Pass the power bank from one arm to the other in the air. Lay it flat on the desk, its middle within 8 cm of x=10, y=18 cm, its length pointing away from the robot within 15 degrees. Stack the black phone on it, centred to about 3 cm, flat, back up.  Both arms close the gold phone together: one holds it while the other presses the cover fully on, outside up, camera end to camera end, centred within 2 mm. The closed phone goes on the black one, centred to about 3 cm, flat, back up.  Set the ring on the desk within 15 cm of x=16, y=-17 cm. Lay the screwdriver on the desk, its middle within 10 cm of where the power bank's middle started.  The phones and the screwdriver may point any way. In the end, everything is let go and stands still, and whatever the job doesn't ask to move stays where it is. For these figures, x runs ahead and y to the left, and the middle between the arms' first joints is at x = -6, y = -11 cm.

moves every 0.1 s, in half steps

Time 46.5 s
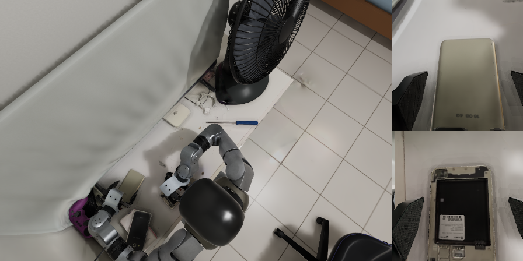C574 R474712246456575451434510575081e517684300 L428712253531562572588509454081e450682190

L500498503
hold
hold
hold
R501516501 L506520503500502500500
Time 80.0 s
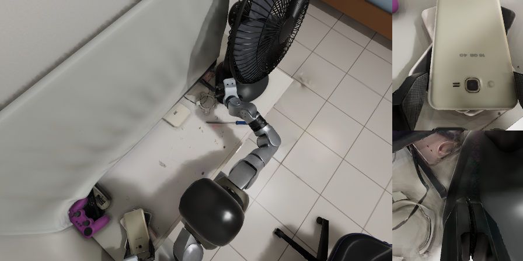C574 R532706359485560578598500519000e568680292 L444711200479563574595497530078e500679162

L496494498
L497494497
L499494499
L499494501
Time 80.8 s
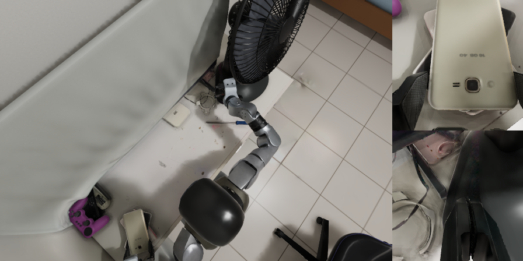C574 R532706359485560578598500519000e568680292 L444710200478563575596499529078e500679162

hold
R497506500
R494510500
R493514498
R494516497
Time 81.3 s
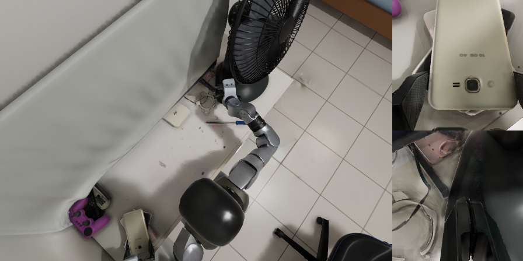C574 R531707359485560578598500519000e567681292 L444710200478563575596499529078e500679162

R493518498
R493516498
R496516498
R499518499
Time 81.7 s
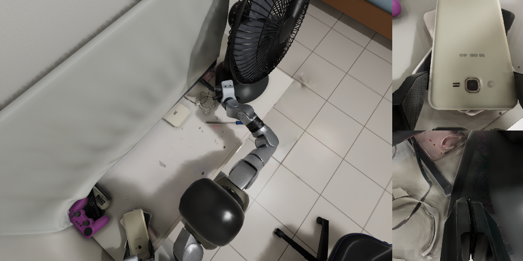C574 R530710359485560579598500519000e567682291 L444710200478563575596499529078e500679162

R500516500
R500516500
R500518500
R500516500
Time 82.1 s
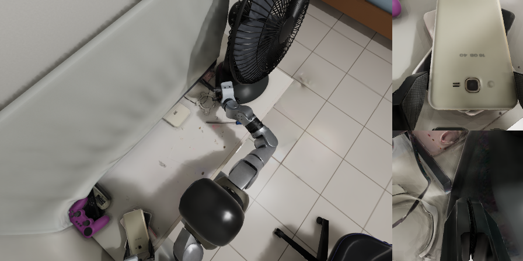C574 R530712359485560579598500518000e566684291 L444710200478563575596499529078e500679162

R500516500
R500518500
R500516500
R500516500
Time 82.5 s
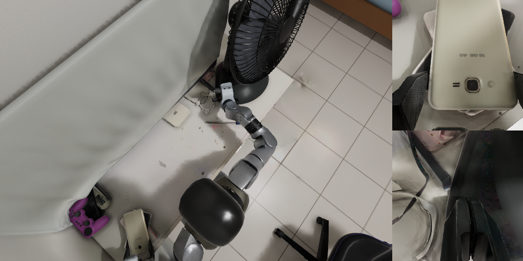C574 R530714359485560579598500518000e566685291 L444710200478563575596499529078e500679162

R501518499
R501516499
R500516500
R501520499
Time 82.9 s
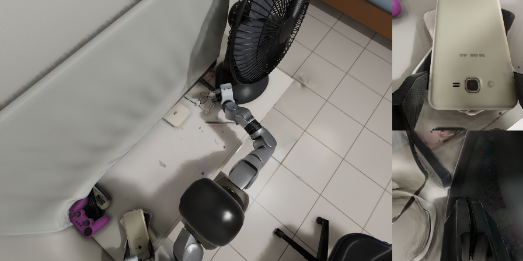C574 R530716359485559579598501519000e566685290 L444710200478563575596499529078e500679162

R503520497
R504518496
R506518494
R506518494494500497500
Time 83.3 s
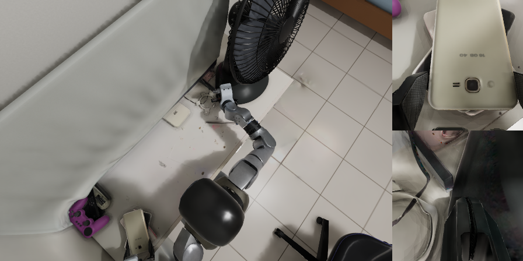C574 R529716360484558580598501519000e565686290 L444710200478563575596499529078e500679162

R506516494494500497500
R507518493494500497500
R507516493496500496500
R506514494496500496500
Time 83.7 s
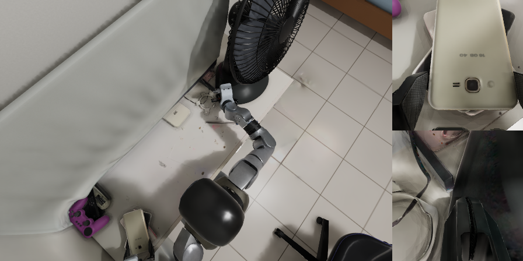C574 R529716360483558580598502519000e565686290 L444710200478563575596499529078e500679162

R507516493496500496500
R512522489494500497500 L499500499500500500514
R516528485494500497500 L499500499500500500505
R519526479494500497500
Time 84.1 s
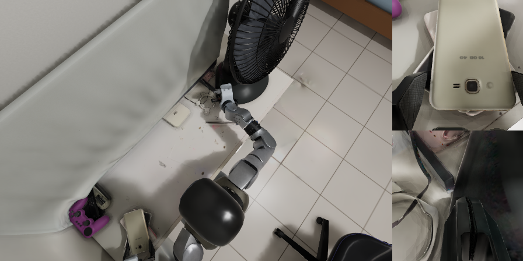C574 R529716359482556581598503520000e566686289 L444710200478562575596499529081e500679162

R526524475494502494500
R532524470493502493500 L500486500
R533522468492502494500 L499470501
R536524468492502494500 L501468501
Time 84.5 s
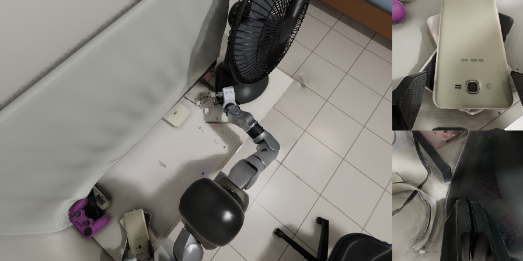C574 R531715356480555581598504522000e569686286 L444707199477563575595499530081e500678162

R538524467492504494500 L500474503
R538526470490504493500 L501464501
R535526473490504493500 L501454501501500499500
R530526477489504494500 L503450500
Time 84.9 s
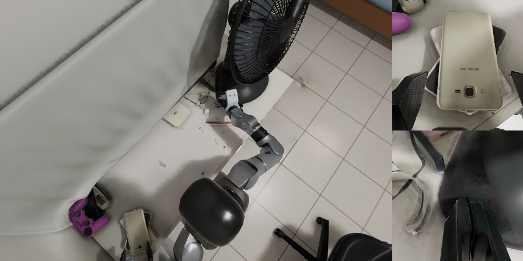C574 R534715353480555581598503522000e572685283 L444700200477562575595499530081e500675161

R527526479490506496500 L500456500503500500500
R525524482492504494500 L500472500
R527524479492504494500 L500486500
R530524477492504494500
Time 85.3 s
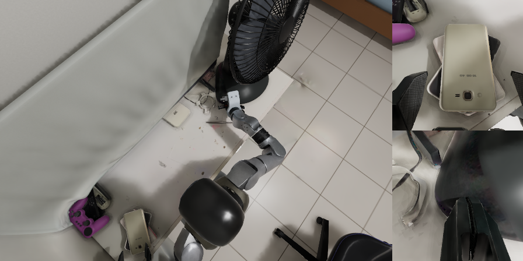C574 R536716351480555581598504521000e573685281 L444696200477561576595499530081e500673160

R530522477492504494500
R525522482492504494500
R523520484492504494500
R523518484493504496500
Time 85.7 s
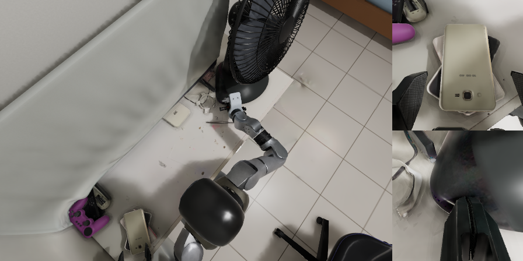C574 R538716350481556581598503521000e575685279 L444695200477561576595499530081e500672160

R525518482493504496500
R523518481493502496500 Le503488497
R520516484494502497500 Le503488497
R516514488494502497500
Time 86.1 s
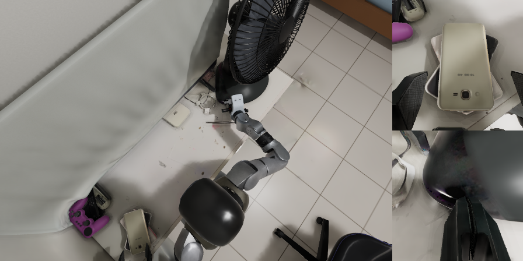C574 R540717348482557580598503520000e576684277 L444695200478562575596499529081e500671160

R513514490494502497500
R512512492496502496500
R512512492496502496500
R510512493496502496500
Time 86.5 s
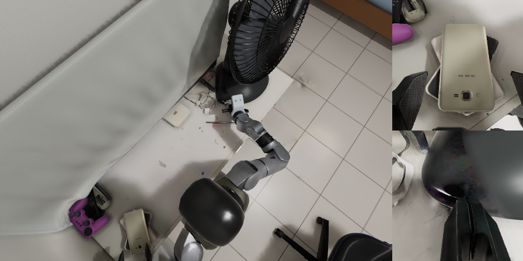C574 R541717348482557580598503520000e576684277 L444695200478561576596499529081e500671160

R510512493494502497500
R509512495494502497500
R509512495494502497500
R506486494
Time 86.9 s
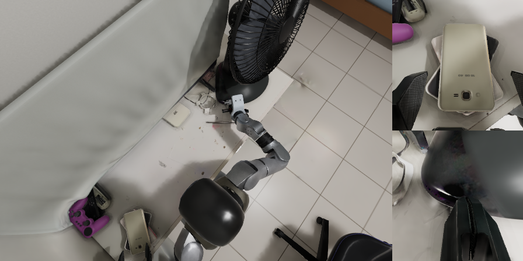C574 R541717347483558580598502519000e576684277 L444695200478561576596499529081e500671160

R503460492
R496446504504512499540
R474428525518518508540
R469440537524526508540
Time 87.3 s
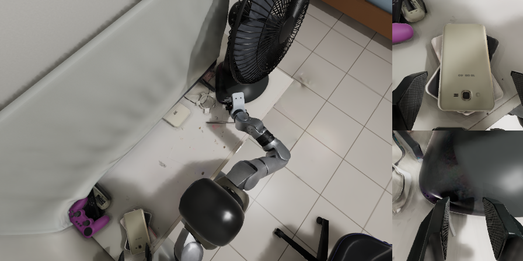C574 R541711348492557582599499510037e575684279 L444695200478562576596499529081e500671160

R476454542525532506540
R480468546524534502538
R490476551524536499523
R494480555524536496508
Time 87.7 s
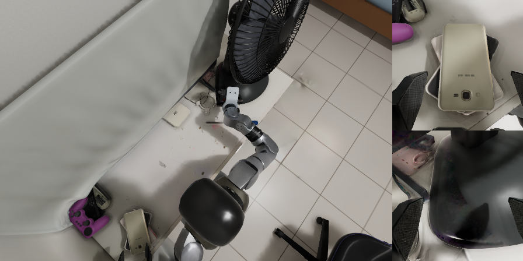C574 R537706356509545589599501490081e567689286 L444695200478562576596499529081e500671160

R498482559524536496500
R503484561523534495500
R506488555520528495500
R507488545517522495500
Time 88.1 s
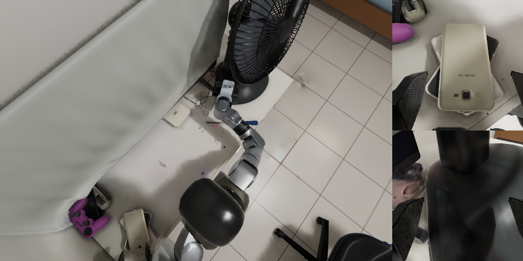C574 R537705366527535590596500471081e557692293 L444695200478562576596499529081e500671160

R504490527513514496500
R501488524511510497500
R497486525510506499500
R497484525511506500500
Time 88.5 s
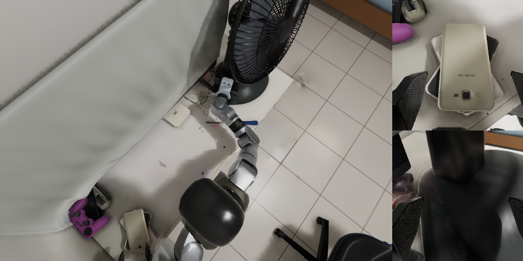C574 R538706370535531588593498464081e552692295 L444695200478562576596499529081e500671160

R497484523510506499500
R494484522511506500500
R494482522511504500500
R495484521511504500500
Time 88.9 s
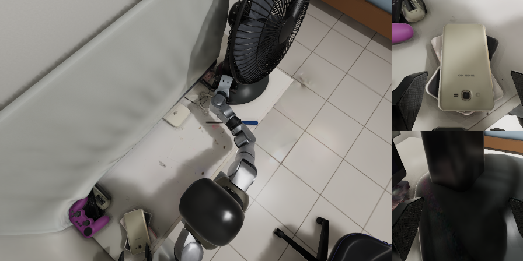C574 R538706373540529587591498459081e548692297 L444695200478562576596499529081e500671160

R494482517508502500500
R490482512507500502500
R488482508507498502500
R487480507507496502500
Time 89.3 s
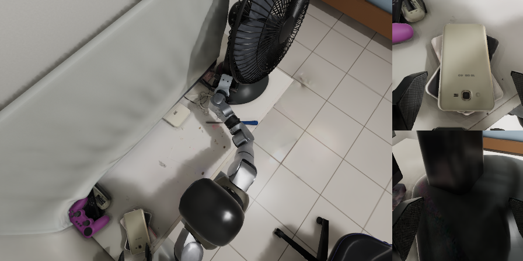C574 R539706374542528586590498457081e547691297 L444695200478562576596499529081e500671160

R486480505507496502500
R486480505508496503500
R489482505507498502500
R493486504
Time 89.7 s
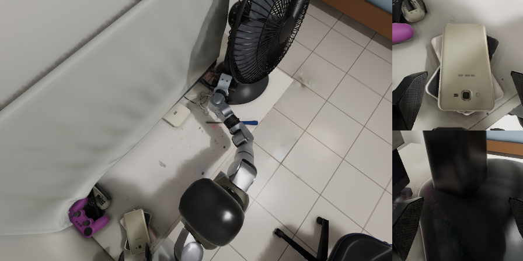C574 R537704375540526588591500458081e546691298 L444695200478562576596499529081e500671160

R497492503
hold
hold
R505496514
R509492527500504500500
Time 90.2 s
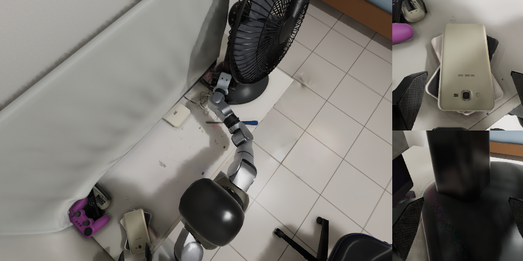C574 R537703376540525588591500459081e545690298 L444695200478562576596499529081e500671160

R513494534499506499500
R518500533500508497500
R516504520499504496500
R515506516
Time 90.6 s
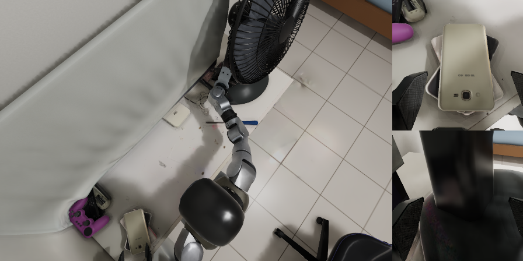C574 R539702382543525587590500456081e541687301 L444695200478562576596499529081e500671160

R511504517
R509502519
R508502512
R507504510
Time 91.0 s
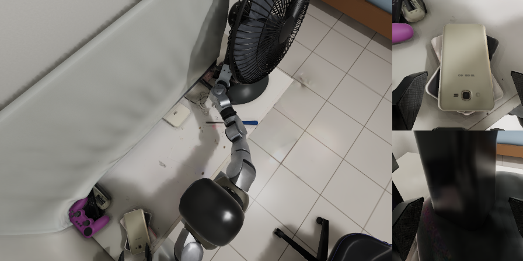C574 R540703384543526587590500456081e539685303 L444695200478562576596499529081e500671160

R507502513
R508500514
R511502514
R507502510
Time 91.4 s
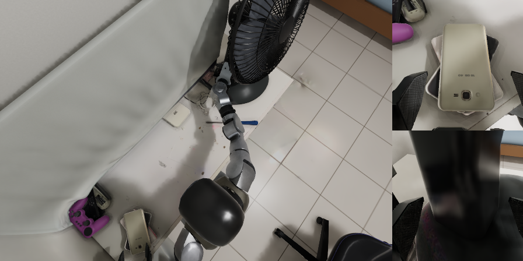C574 R541702387542526587590500456081e536682304 L444695200478562576596499529081e500671160

R504502504
hold
R497498500501500499463
R497498500501500499463
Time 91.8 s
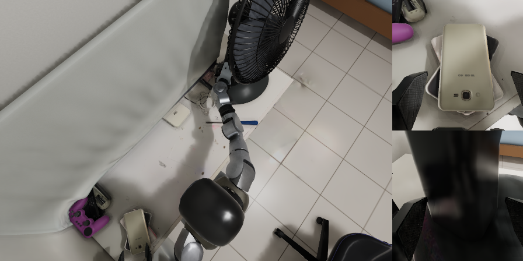C574 R542703387543526587590499456071e535682305 L444695200478562576596499529081e500671160

R499498501500500500471
R496500501500498500479
R494500503500498500491
R493500501500498500494
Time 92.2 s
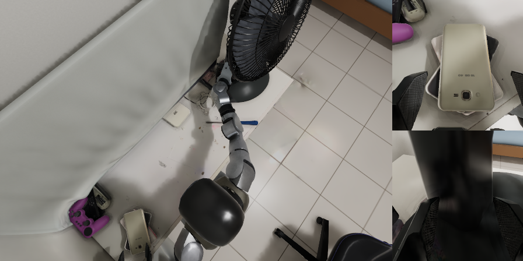C574 R542703387544525586589499454051e535681305 L444695200478562576596499529081e500671160

R494500500500498500495
R493500501500496500495
R493500501500498500505
R493500501
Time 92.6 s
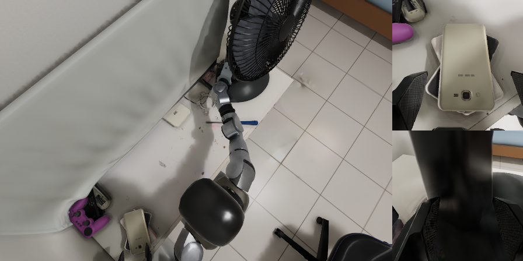C574 R542703387544525586589499455049e535682305 L444695200478562576596499529081e500671160

R496500501
R496500501
R496500501
R496500501
R496500501
R496500501
R496500501
R496500501
R496500501500498500516
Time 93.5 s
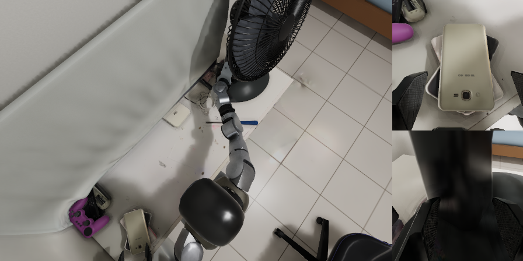C574 R542703387544525586589499455052e535681305 L444695200478562576596499529081e500671160

R494500500500498500516
R499500499500500500510
hold
R503506497
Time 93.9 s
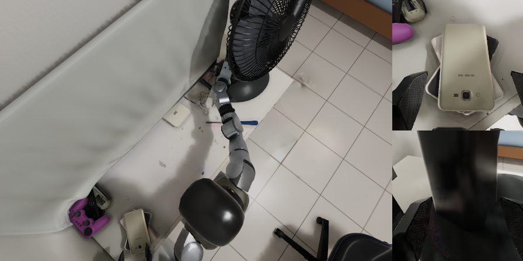C574 R541702387542525587590500456064e535682305 L444695200478562576596499529081e500671160

R503504497
R501504499
R491502479
R480500458
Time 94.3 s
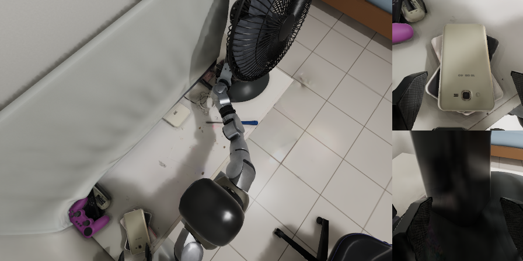C574 R542704385545525586589497455064e537684303 L444695200478562576596499529081e500671160

R460496452496490507460
R450492456491482511460
R468492472493486510460
R475492488488482508468
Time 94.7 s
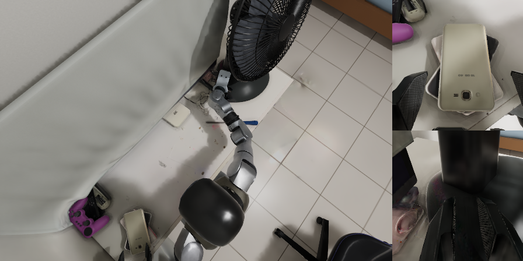C574 R535704378536532588593498463011e545689300 L444695200478562576596499529081e500671160

R480496497481476509481
R479504495474468511500
R475508494471466511500
R476508495473468509500
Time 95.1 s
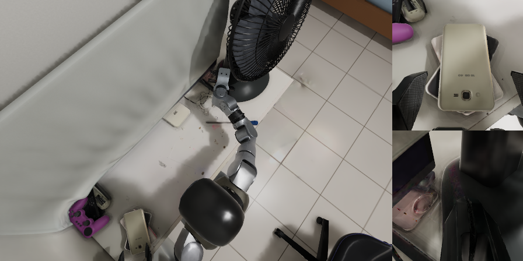C574 R531705377518546587598497482000e549685300 L444695200478562576596499529081e500671160

R480506497476474506500
R486506497480478505500
R489506497482480504500
R489506497483482502500
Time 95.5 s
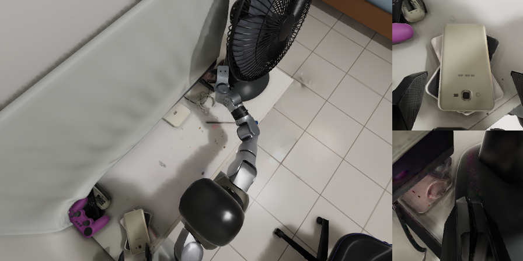C574 R528706376504557582600498497000e550681302 L444695200478562576596499529081e500671160

R489506497482482501500
R494506497484486501500
R501504499490494501500
R504502499
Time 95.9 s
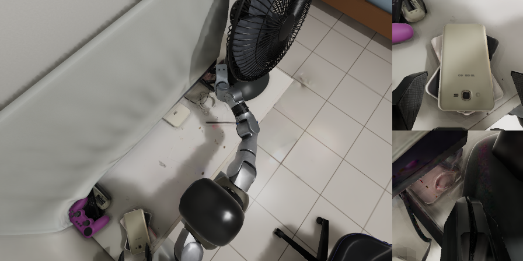C574 R526707376498563577600498505000e549678304 L444695200478562576596499529081e500671160

R506496500
R504494502
R506494503
R506494503
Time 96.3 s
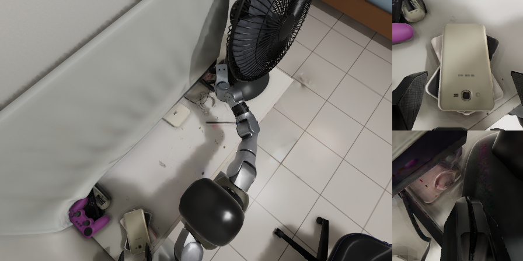C574 R527707376498563577600498505000e549678304 L444695200478562576596499529081e500671160

R504496502
hold
hold
hold
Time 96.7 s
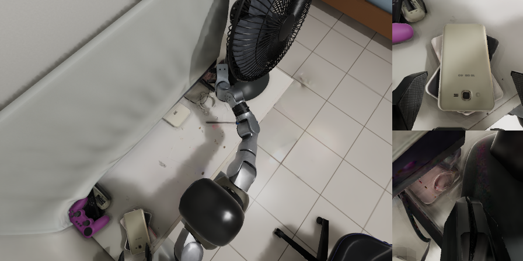C574 R527707376497563577600499504000e549678304 L444695200478562576596499529081e500671160

R501506501
R503514500
R503514500
R501522499
R500524500
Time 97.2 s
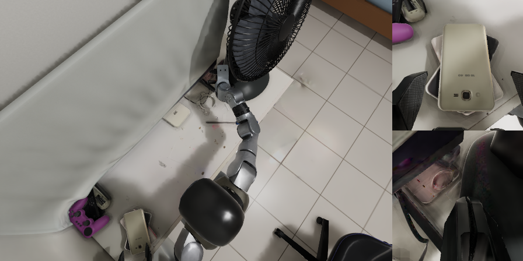C574 R527709376497563578600500504000e550679303 L444695200478562576596499529081e500671160

R503522500
R504524499
R501528499
R501524499
